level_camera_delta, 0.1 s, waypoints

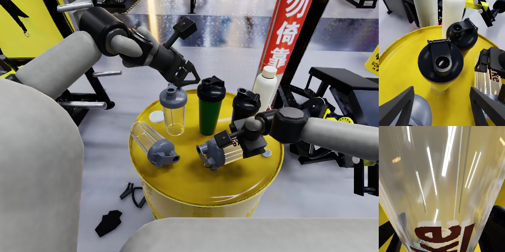R 176 496 394, -7 98 20, -31 -22 93, 75. L 4 274 475, 68 62 39, 49 1 -87, 63. Base. Camera 545, 0 71 70, 100 -1 0

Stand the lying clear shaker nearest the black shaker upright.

R501484500500500500460 L500500500501499500501 B500500499
